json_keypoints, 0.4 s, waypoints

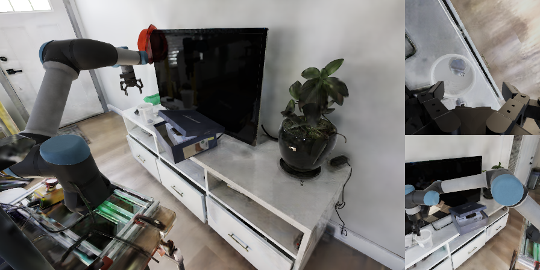R 693 447 245, -1 1 -100, -66 75 1, 85. Camera -222 -631 678, 73 44 -52, 47 -88 -8
{"arm": {"points": [694.4, 446.3, 364.9, 727.7, 407.4, 244.4, 658.7, 486.3, 245.4]}}

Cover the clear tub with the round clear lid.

{"arm": {"points": [694.2, 445.7, 366.8, 727.8, 406.8, 246.3, 658.7, 485.9, 247.3]}}
